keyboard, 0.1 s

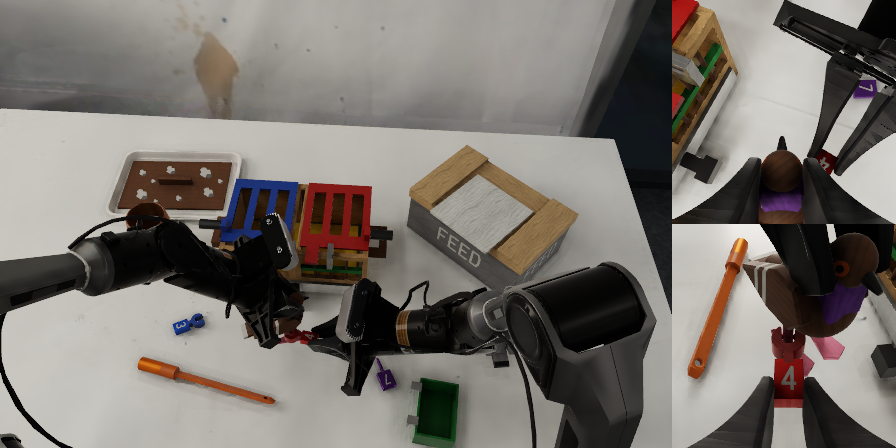R -23 743 400, -84 50 20, 21 -3 98, 15. L -63 685 426, 58 79 21, 30 3 -95, 22. Camera 821, 0 77 64, 100 0 0

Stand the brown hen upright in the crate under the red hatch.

R> a2 x15 L> x22
